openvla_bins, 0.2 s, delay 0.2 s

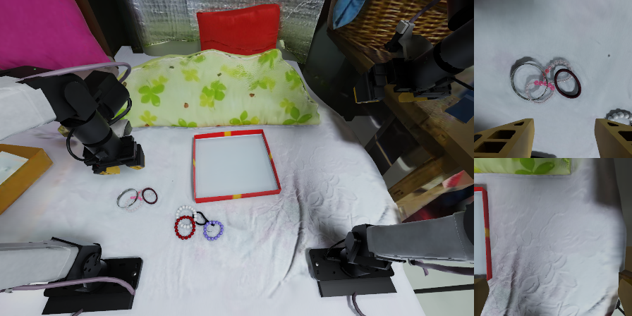R 325 -136 430, -5 17 98, 100 -4 6, 94. L -280 24 491, -5 51 86, 97 -18 17, 43. Camera 556, 3 -61 -79

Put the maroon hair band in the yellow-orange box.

128 128 128 128 128 128 255 134 137 135 122 126 124 86
